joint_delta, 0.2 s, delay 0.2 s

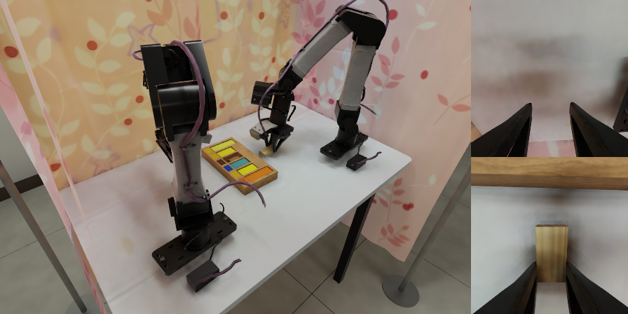R joints 41 89 38 -32 -9 -45, 170 -128 24, 0 19 -98, 100 -5 -1, 29. L joints -23 77 53 -68 -1 72, 189 231 119, -3 2 -100, -100 8 3, 42. Camera -397 533 608, 61 -53 -59, -66 -75 0

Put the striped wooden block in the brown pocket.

R563508679327531562489 L500500500500500500501
